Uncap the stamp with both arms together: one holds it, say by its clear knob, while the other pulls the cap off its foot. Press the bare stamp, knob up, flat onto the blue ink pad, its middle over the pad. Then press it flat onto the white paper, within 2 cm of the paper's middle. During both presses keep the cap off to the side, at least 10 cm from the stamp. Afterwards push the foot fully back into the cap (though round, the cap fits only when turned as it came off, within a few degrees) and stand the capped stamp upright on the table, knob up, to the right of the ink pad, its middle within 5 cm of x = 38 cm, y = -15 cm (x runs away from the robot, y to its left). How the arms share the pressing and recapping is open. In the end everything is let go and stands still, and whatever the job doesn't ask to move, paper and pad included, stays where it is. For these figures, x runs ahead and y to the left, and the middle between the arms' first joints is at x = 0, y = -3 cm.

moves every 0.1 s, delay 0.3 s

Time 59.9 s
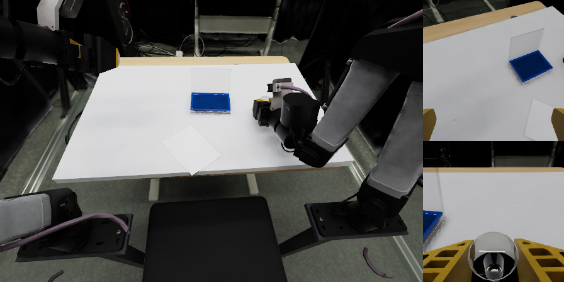C554 R544604362484525596599500517032 L446561346548555568587482453094

R502502499
R502502499
R502502499
R502502499
R502502499
R501502499
R502502500
R501501500
R501501500
hold
R501500500500501501515
R501500500500501501515
R501501500500501500513
R496491504504500503500
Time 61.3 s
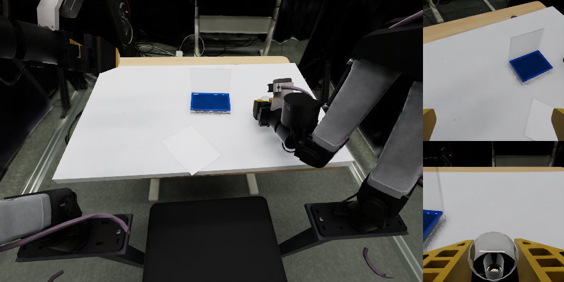C554 R544604362484525595599500517032 L446561346548555568587482453094

R494491504504499503500
R495494504502499502500
R495496503501499501520
R495495503501499501520
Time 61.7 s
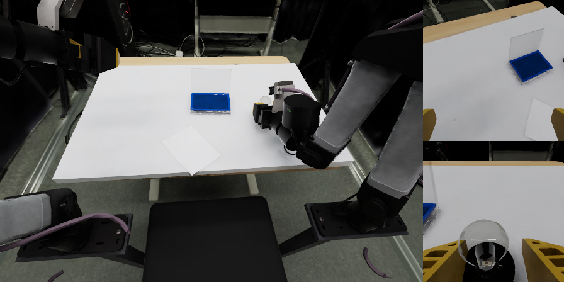C554 R546605361485526595599499515045 L446561346548555568587482453094

R497489493501499501525
R500482482501499501516
R502475478499496500517
R504474477495493499510
